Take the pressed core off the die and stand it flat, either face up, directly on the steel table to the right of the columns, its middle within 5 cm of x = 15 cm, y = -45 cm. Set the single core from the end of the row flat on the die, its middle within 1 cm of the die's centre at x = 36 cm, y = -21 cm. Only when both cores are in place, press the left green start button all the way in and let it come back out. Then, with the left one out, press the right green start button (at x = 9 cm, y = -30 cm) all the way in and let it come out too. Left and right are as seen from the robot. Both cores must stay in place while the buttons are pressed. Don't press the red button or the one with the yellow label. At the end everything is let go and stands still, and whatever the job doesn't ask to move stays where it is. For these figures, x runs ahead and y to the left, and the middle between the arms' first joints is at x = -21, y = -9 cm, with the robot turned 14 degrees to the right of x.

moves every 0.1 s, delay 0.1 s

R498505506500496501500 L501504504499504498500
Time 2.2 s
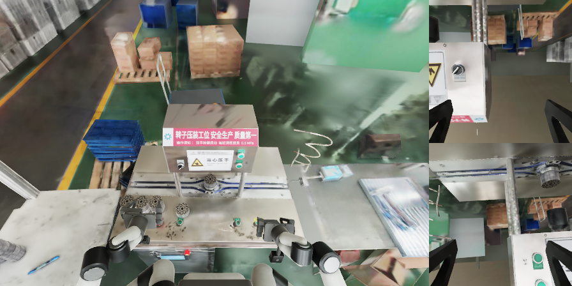C547 R556687328495566575400492500089e603709247 L439671336498537593400497499089e402710250

R497510511499492503500 L503510509497508497500
R492520521497483506500 L504517517495515494500
R490524528497477508500 L507521522493521491500
R489526530497475508500 L505523524492522490500
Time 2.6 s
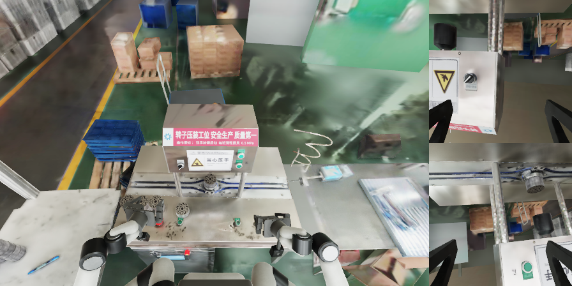C547 R554694334477567570403486483089e604709251 L441677342517543589401505516089e401711253

R489523529497475507500 L506520524493522491500
R489521527494475505500e508494538 L506520524491522492500
R490517525493476504500e506491543 L506518524490522492500
R494512520491479502500 L505515524487521494500e488471526
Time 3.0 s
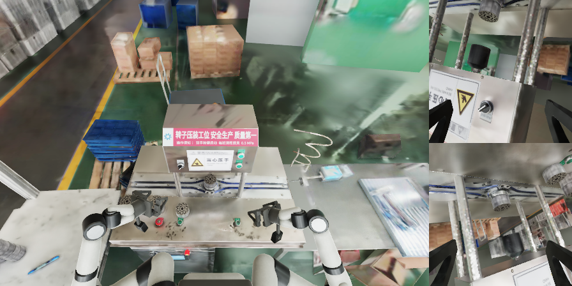C547 R548707346448570549417473451089e607709266 L444689353550551570414523545089e399711264

R494508515489481500500 L505514523485520496500e485453521
R495503511487484495500 L504515522481515503500
R494502507485486492500 L504514518478512507500
R496500504486491488500 L501503514480507512500
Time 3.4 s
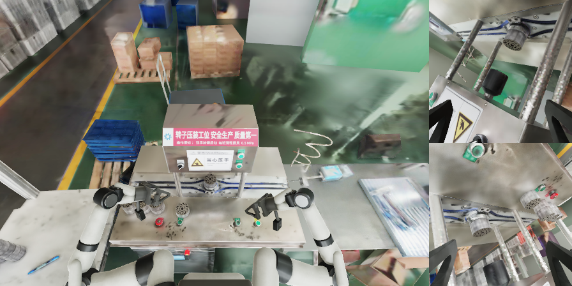C547 R545713351440578518432462437089e607699282 L446697362568562540429541557089e395695275

R495496502488495487500 L502496510481504515500e511440536
R493494506492500485500 L501492506483500518500e517446533
R490494509494503485500 L503491505484497520500e523445529
R476495515499508485500 L507495501486495522500e528437518
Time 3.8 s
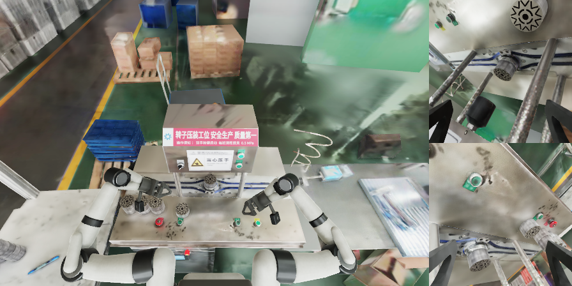C547 R542717350455589496429461442089e604676291 L446702365557580518423544546089e398675286

R464498523504511484500 L508497499489493522500e533434511
R454503534511516486500e464454517 L509509498494488524500e534437497
R447507542517518488500 L511519499499485525500e533446492
R446513541519518491500 L516538501507482522500e517468482
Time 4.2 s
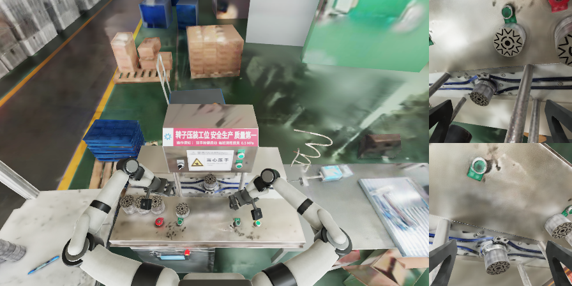C547 R528720360473596510412480457089e592658298 L448708363531595509409527530089e407656289

R449520540519518493500 L519550503515482518500e501490480
R456521532516515495500e485522528 L519552497515487509500
R461520527514512496500e486528528 L510548499514489505500
R475518518509508498500 L501535500510492504500
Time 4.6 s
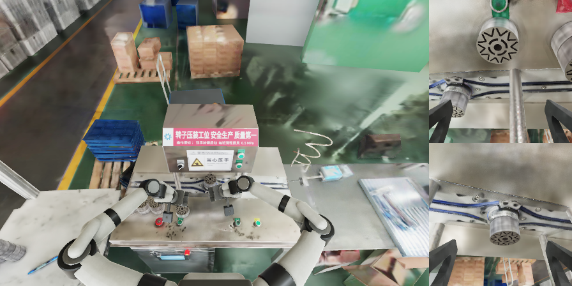C547 R509726377487591540403497477089e584659307 L457727365507595532401503511089e409651284

R484513509505505499500 L503522498506497502500
R495507505502503499500 L501508501503498501500
R499504501 L499502501
R500503499
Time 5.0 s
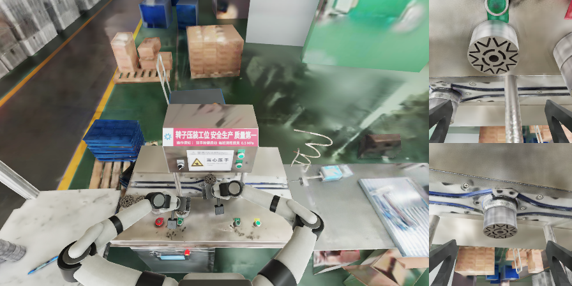C547 R503729381490587548401499483089e581664312 L457735364502592539400499506089e408653283

R501504500
R501504500
R501504500
R502503500
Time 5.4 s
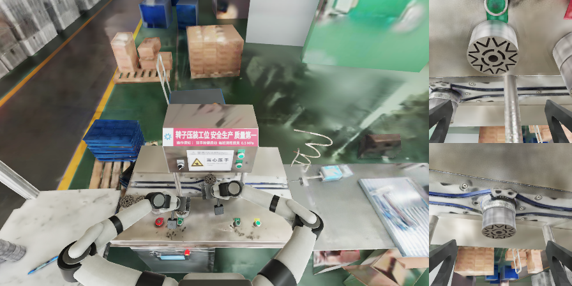C547 R502729381490587548402499483089e581664312 L457735364502592539400499506089e408653283

R502502500
hold
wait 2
R498505506503501500500 L500505497503500500500
R497509513505503500500 L502510495507499500500
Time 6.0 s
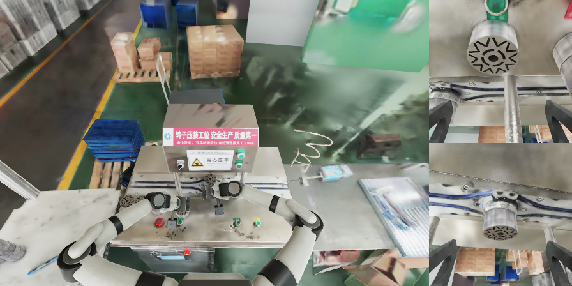C547 R503730382491587548401500483089e581665312 L457735365502592540400499505089e408653282

R493519525509505501500 L503522488512499501500
R491524536513506502500 L504529485516498500500
R489527534511505502500 L504531486515498499500
R488525530509504502500e487536513 L504528493514498500500
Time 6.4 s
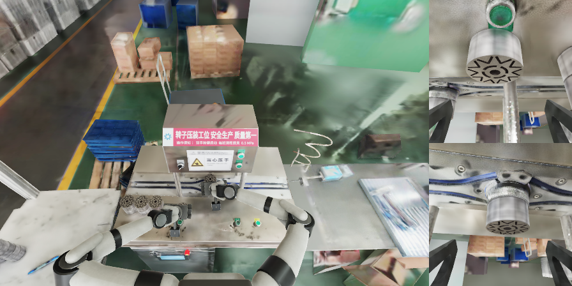C547 R502737394496579562400502492089e578673316 L458744361500583557400498502089e406656278

R489517525507502503500e489530510 L504521501511499500500
R492515520504502503500 L505519503506500500500
R495508514 L505510507504501500500
R495503509 L503506505
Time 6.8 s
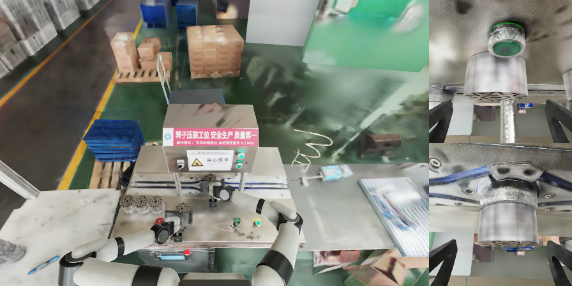C547 R500746403499573568400502496089e573683320 L459752361498574567400499498089e404662280

R494498504 L503503502
R497496503 L502501502
R498496502 L502500502
R498497502 L502500502
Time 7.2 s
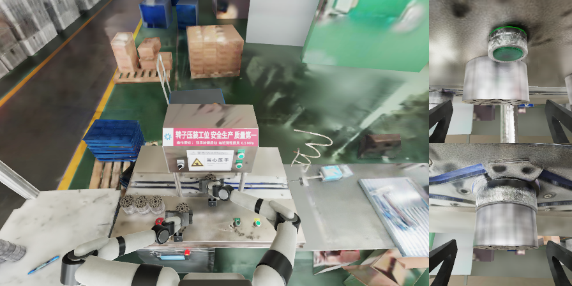C547 R499746405498573568400501496089e572684321 L459753362498574567400499498089e404663282

R498497502 L503500501
R499498501 L503499502
L502499501
hold
hold
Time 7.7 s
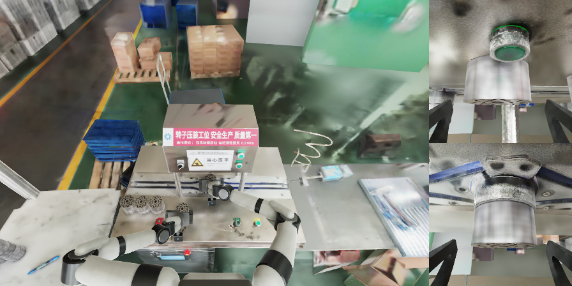C547 R499746405497573568400500495089e572684321 L459753362498574568400499499089e405663282

hold
R499501505 L501504505
R497504511 L501507510
R497508516 L502511514
R495513515 L503511518
R496512512 L503510515
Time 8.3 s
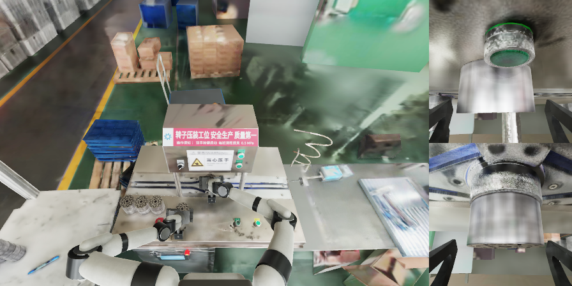C547 R499747411497572569400500496089e569685323 L459756366497573568400497499089e405666286

R497509508 L503508509
R497505503500499500460 L502504503499500499460
R498503500500499500460 L501501501499500499460
R499502498500500500460 L501500500499500499460
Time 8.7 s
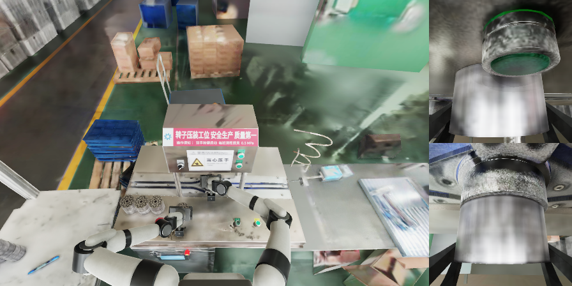C547 R498749414497572569400500495075e566687324 L459759370498573568400497500075e406668289

R500502498500500500460 L501500500499500499460
R501503499499500499460 L501500500499500499460
R500498497 L501499501
R500493496 L501497502
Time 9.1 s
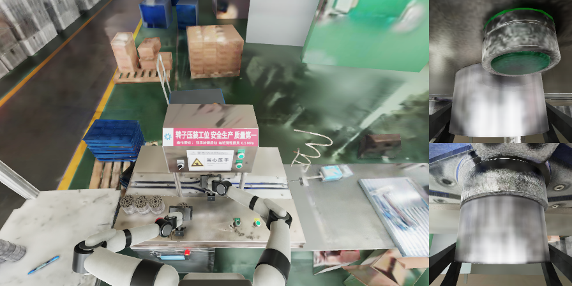C547 R498749414497572569400500495075e566687324 L459759370498573568400498500075e406668289

R503483487 L502493503
R506474480500501500490 L503491505
R516468470502504500490e533487483 L505484509
R524464465504507501490e539487477 L507477513
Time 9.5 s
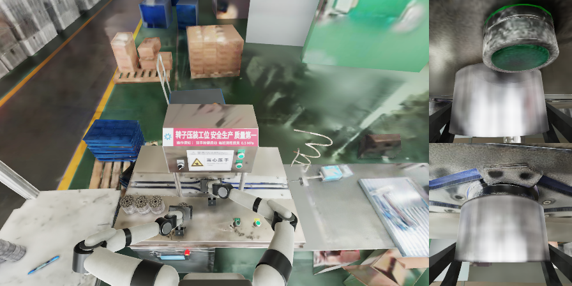C547 R499748404497575566400501495075e572685321 L459759370498576565400498500075e406667290

R534472462504508502490 L511469517503501500490
R542482462503509500490 L516461522505501500490
R552490466503510499490 L523455525507502499490e502495504
R555489472504510500490e536486459 L529455523506503499490e503496507
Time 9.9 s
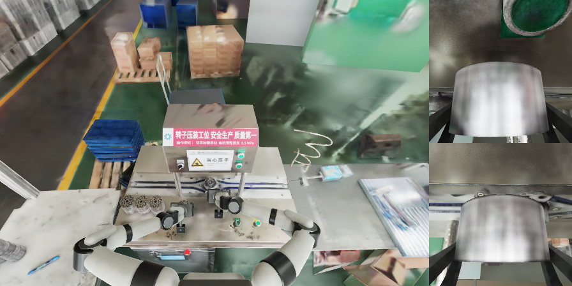C547 R512744385503575566400500504075e587680309 L463753373498577563400497500075e407666291

R559488481505510500490e533485457 L536462518504504499490
R560492484504509500490 L540469514503505500490
R564495492504507499490 L546471526504506499490
R564494497504505500490 L546470539506506499490
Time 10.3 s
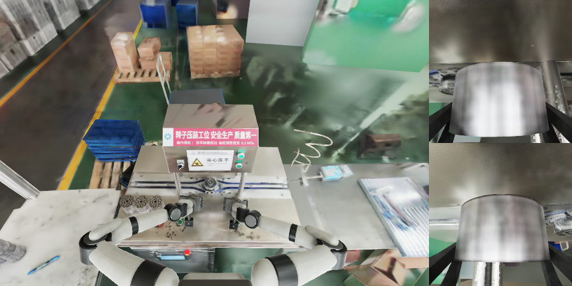C547 R535746373511576565401501515075e599674293 L476745377502578563400498506075e410667297

R562493505505504500490 L540474546506505499490e521517533
R561495508505503499490 L538480544504505499490e522520532
R549502508504502499490 L531487536503504499490
R535507506503501499490 L526489530504504500490
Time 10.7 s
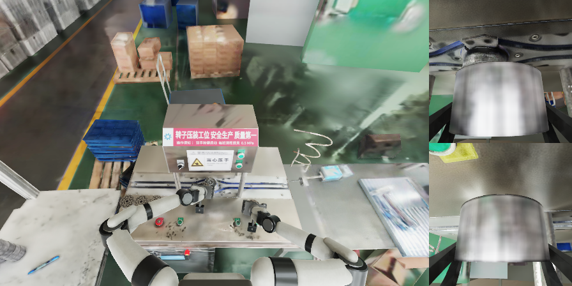C547 R560750372514575565402500520075e604667281 L490741392507577564401498512075e418673309

R519505507503501499490 L518484524505503500490
R507500508504500500490 L514479520506501498490
R501491511505500501490 L510479514505501498490
R499486512505500500490 L506481511505501499490
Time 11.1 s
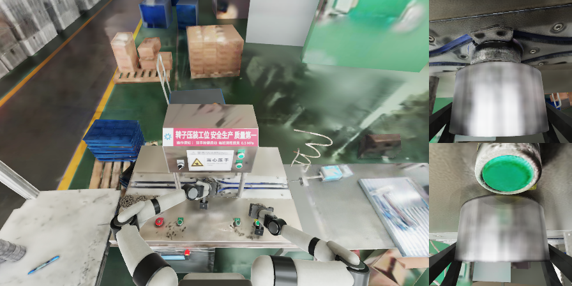C547 R568756370515576563402502521075e604668279 L495742397508577563401498515075e423676314

R499485512505500500490 L503481510505500499490
R499485512505500500490 L503481510505500499490
R500485512505500500490 L504481510505500499490
R500485512505500500490 L504481510505500499490
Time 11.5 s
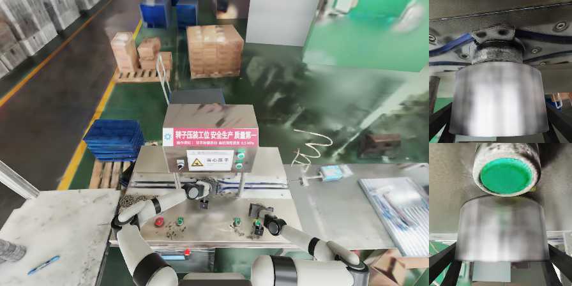C547 R567756370515576564402501521075e604668279 L495742398508577563401498515075e424676315

R499486511504500500490 L503483508505500499490
R499489508504500500490 L503488505503500500490
R499494504 L502495501
hold
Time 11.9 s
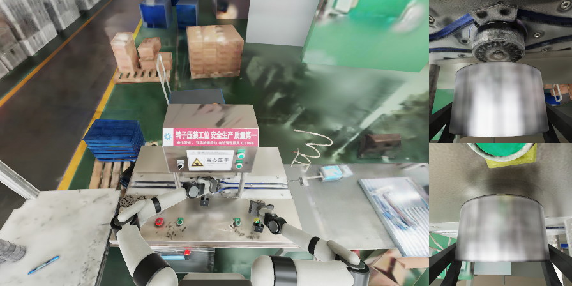C547 R567753373515573567402500522075e604667279 L496738400509574566401498515075e424675315

hold
hold
R500502499 L501504506
R500503499 L502508511
R500505499 L503518521
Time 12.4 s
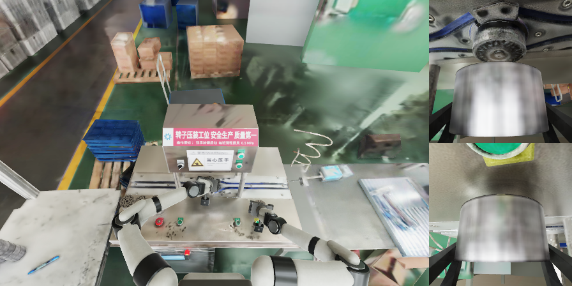C547 R567753373515573567402500521075e604667279 L496738401508575566401498515075e425676316

R501508499 L504527526
R501509499 L506528520
R501509498 L507523511
R501507499 L508513505
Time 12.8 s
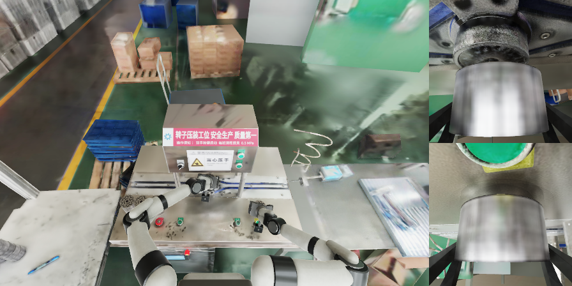C547 R567754373515573567402500521075e604668280 L496747411507575566401497514075e431682320

R502507499 L506506504e503510502
R502507499 L502503503e501509501
R502508499 L501506502
R501508499 L500509500
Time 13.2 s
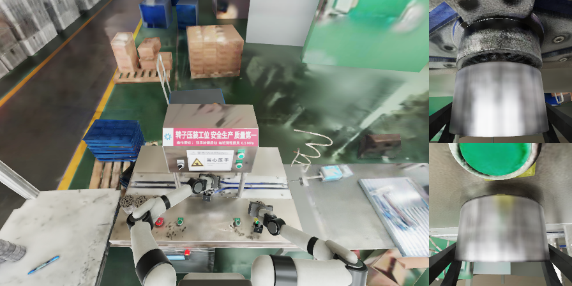C547 R567756374515572567402500521075e604669280 L498749412508574567401498515075e432685321

R501508499 L501509500
R502507498499500500516 L500507499500501500517
R503506498499500500516 L499508497500501499516
R503502495499500500515 L496506493499500499515
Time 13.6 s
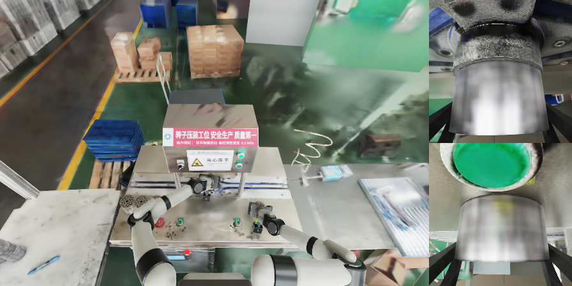C547 R567756375514572568402500521081e604670280 L498749414509573568401498515081e433686321

R503507485497501500500 L493514484497500501500
R502506479496501500500 L489516478495500502500
R504504477495501499500 L488515475495500502500
R504500476495501499500 L489513471495500503500
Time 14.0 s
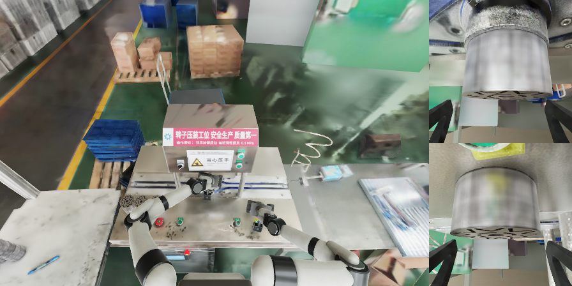C547 R566751374513570571402498520089e604667278 L499744412512571570401500517089e430684320

R503498475495501499500 L488512470495499502500
R496501471493501500500 L483511463493499502500
R491502470490501500500 L477512456490498503500
R479506468482497501460 L462516444483496504460e469489473
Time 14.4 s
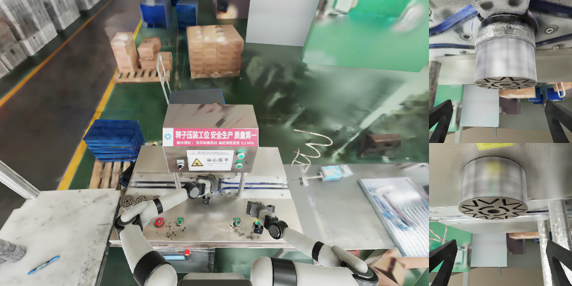C547 R563744368512570570402498518089e604662274 L497740402512572568401500517089e423679314

R470508468475495502460 L451519435478495504460e466486467
R466511473474494502460 L443524433475494504460
R463515477474492503460 L440528434473493505460
R468523477474493502462 L443530435474493504462
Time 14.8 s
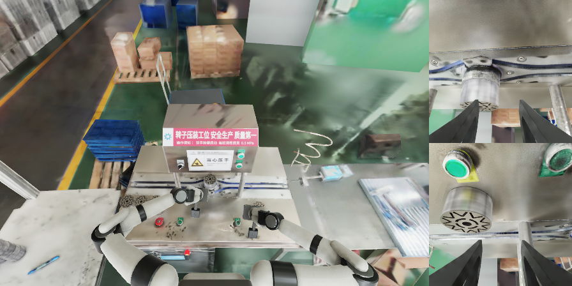C547 R550743360505587548401500510031e603661277 L481740380506587549401501511030e412672303

R471525478476494501478 L448533434474494503479e479495468
R473524479480494501500 L455534441477494502500e483501474
R479524481483495500500 L463534449481494501500
R488521483487497500500 L475528461485496501500
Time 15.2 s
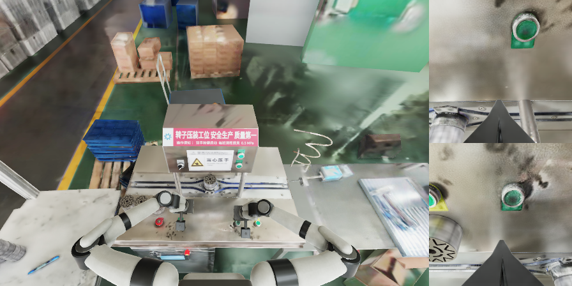C547 R539748356501597525400500502000e601666289 L464746361500597526400499503000e406667292

R492518485490498500500 L485524467488498500500
R498515486492499500500 L492519477491499500500
R501513488494500499500 L494517480492499500500
R502512487495500499500 L497516482493499499500
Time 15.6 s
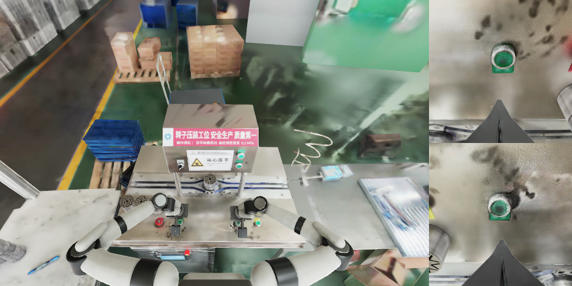C547 R535750355500598520400500500000e599669293 L459749356499598519400498502000e404666289

R502512487495500500500 L497516483494499500500
R503513488495500500500 L496516483494499500500
R502513488495500500500 L496516483494499500500
R501509490496500500500 L498511489495499500500
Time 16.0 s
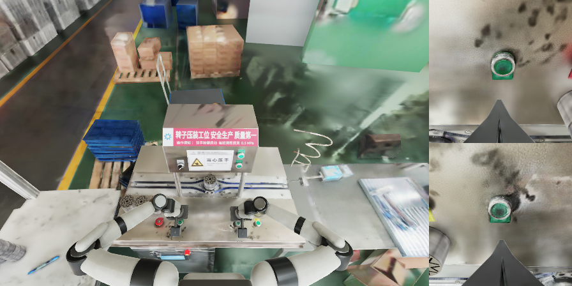C547 R535751354500598518400500500000e599669293 L459751354499599516400499501000e404666289

R502506493497500500500 L499505494
R502503497 L499503497
R501502498 L500502497
R500501498 L500502498
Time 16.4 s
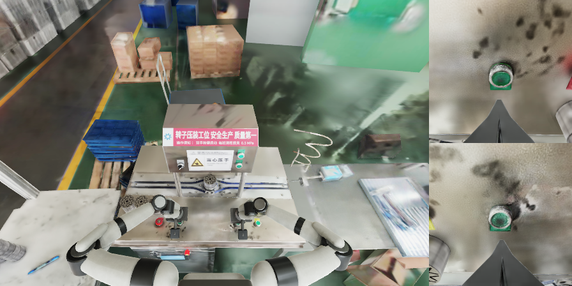C547 R536753352500599516400500500000e599670293 L458753352499599514400499500000e404667289

hold
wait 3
L500508501
L501516503
L501518503
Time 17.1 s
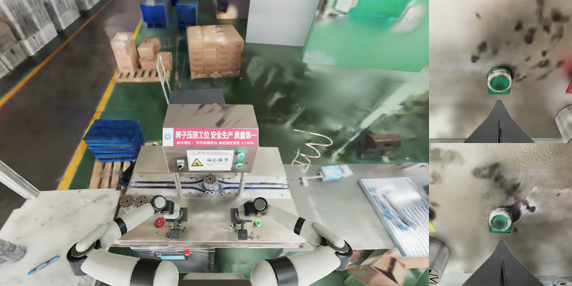C547 R536753352500599515400500500000e599670293 L457755352498599512400498500000e404668289

L503515503
L502510503
L501508503
L501507503
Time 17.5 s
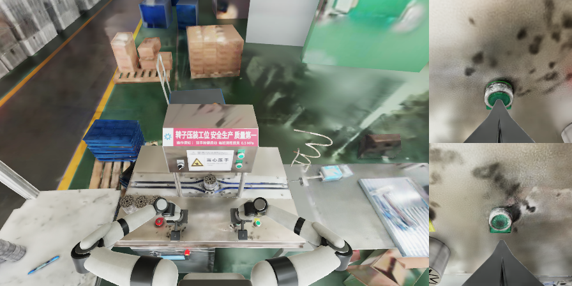C547 R536753352500599515400500500000e599670293 L458760352498599512400498500000e404671291

L501506503
L501506503
L501506503
L501506503
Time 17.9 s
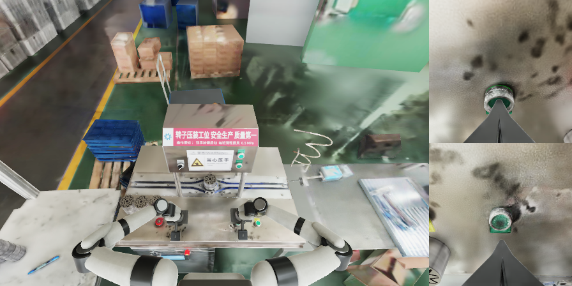C547 R536753352500599515400500500000e599670293 L458762352498599512400498500000e404671291

L501506503
L501506503
L501506503
L501506503
L501506503
L501506503
L501506503
L501506503
L501506503
L501506503
L501506503
L501506503
R500508501 L501493500
R499516502 L500479498
R499519502 L501470493501501499540
R498515502 L498466493502500500540
R498510504 L497474491502500501540
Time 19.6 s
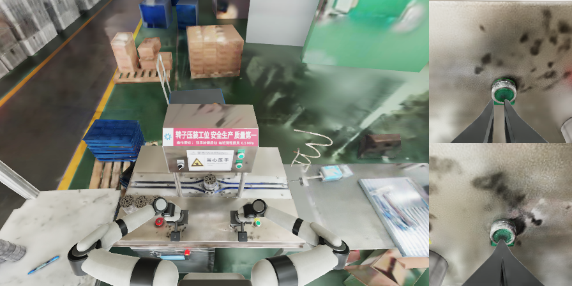C547 R536759351501599514400501499000e599673294 L459755349500599512400500501020e404668288

R499508504 L498480491502500501540
R499507504 L499488492500500500540
R499506504 L499492495500500500532
R499506503 L499495499501500500516
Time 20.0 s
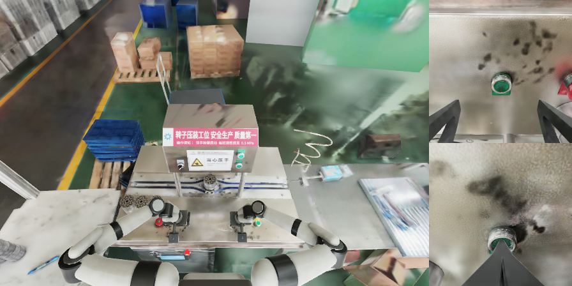C547 R536762351501599514400501499000e599674295 L458748346499599512400499501080e403663283

R499507503 L500497500501500500505
R499507503 L500498500
R500500500500500500500 L500500500
R500500500
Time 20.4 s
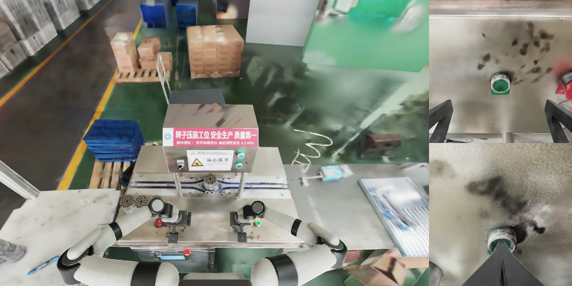C547 R536762351501599514400501499000e599675295 L458748345499599512400499501089e403662283

R499496501
R499495501
R500497501
R500498502
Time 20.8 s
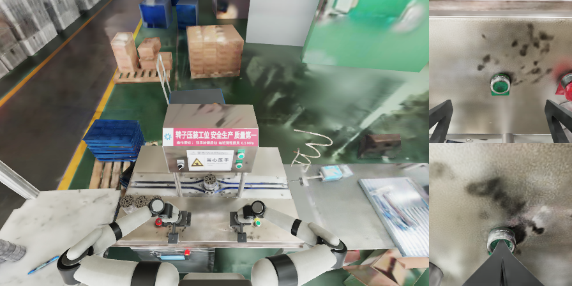C547 R536762351501599514400501499000e599675295 L458748345499599512400499501089e403662283

R499498502
R499498502
R500481499
R500465496
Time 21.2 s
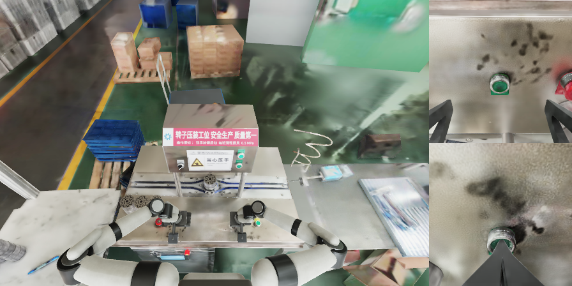C547 R536761351501599513400501499000e599674295 L458748345499599513400499501089e403662283

R501463492501500500540
R503469491502501500540
R503481490501500500540
R503489493501500499540
